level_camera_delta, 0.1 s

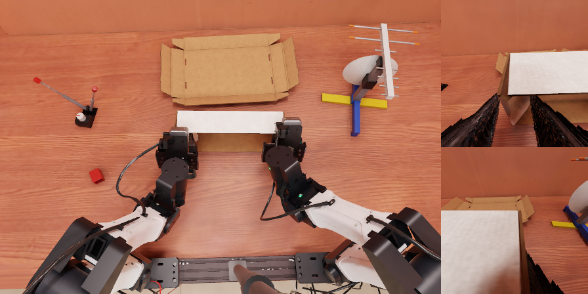R 146 762 311, 1 36 93, 100 -1 -1, 8. L -112 763 296, 3 30 95, 100 2 -4, 46. Camera 885, -1 95 33, 100 1 0

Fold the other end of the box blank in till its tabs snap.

R494513493495493496492 L494494502502497499498
